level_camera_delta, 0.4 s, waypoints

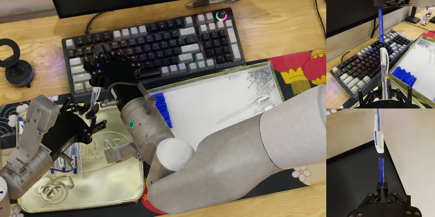R -102 814 389, -44 27 85, -87 -35 -34, 5. L -137 944 334, 55 34 76, 82 -6 -57, 8. Camera 1075, 0 94 33, 100 0 0

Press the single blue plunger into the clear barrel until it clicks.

R498507495500500500495 L500500500500500500492
